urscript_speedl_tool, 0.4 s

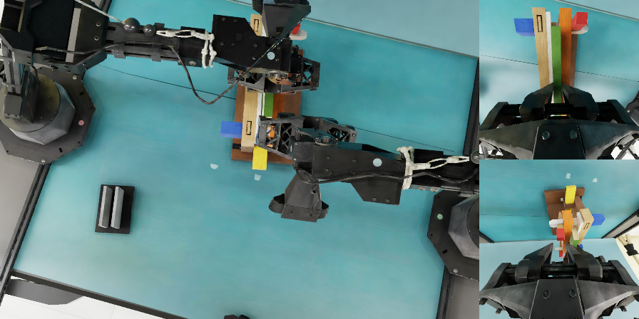R 98 772 246, -6 86 50, -99 -11 8, 28. L 54 806 342, 0 97 25, 100 2 -8, 15. Camera 979, 0 97 23, 100 0 0

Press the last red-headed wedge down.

speedl(in_tool([-0.001, -0.001, -0.001, 0.00, 0.00, 0.00]), a=5) # right
rq_move(141) # right
speedl(in_tool([0.000, 0.000, 0.000, 0.00, 0.00, 0.00]), a=5) # left
rq_move(255) # left
